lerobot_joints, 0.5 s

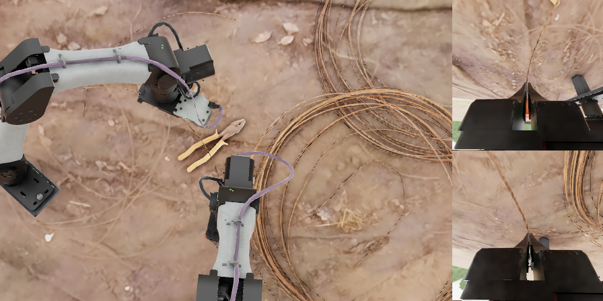R joints 36 99 57 -47 -10 7, 185 -136 344, -9 14 -99, 48 -86 -17, 0. L joints -28 116 88 -64 -4 46, 325 180 379, 0 8 -100, -96 -27 -2, 1. Camera 68 -258 1570, 22 19 -96, 65 -76 0
{"right_j1.pos": 35.6, "right_j2.pos": 98.8, "right_j3.pos": 56.9, "right_j4.pos": -47.2, "right_j5.pos": -9.7, "right_j6.pos": 6.8, "right_grip.pos": 1, "left_j1.pos": -28.0, "left_j2.pos": 116.0, "left_j3.pos": 88.0, "left_j4.pos": -64.1, "left_j5.pos": -4.0, "left_j6.pos": 46.2, "left_grip.pos": 1}

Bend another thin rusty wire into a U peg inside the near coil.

{"right_j1.pos": 39.2, "right_j2.pos": 99.9, "right_j3.pos": 57.9, "right_j4.pos": -47.8, "right_j5.pos": -10.0, "right_j6.pos": 5.4, "right_grip.pos": 0, "left_j1.pos": -27.9, "left_j2.pos": 122.0, "left_j3.pos": 96.2, "left_j4.pos": -67.2, "left_j5.pos": -3.5, "left_j6.pos": 28.5, "left_grip.pos": 0}
